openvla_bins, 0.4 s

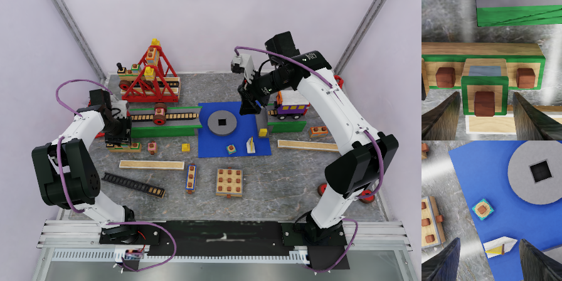R 104 -110 736, -69 20 70, 34 -76 55, 45. L -336 5 909, 3 17 99, 100 1 -4, 39. Camera 850, -3 -49 -87

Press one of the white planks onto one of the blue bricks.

154 136 138 104 165 165 135 127 120 101 128 128 128 115
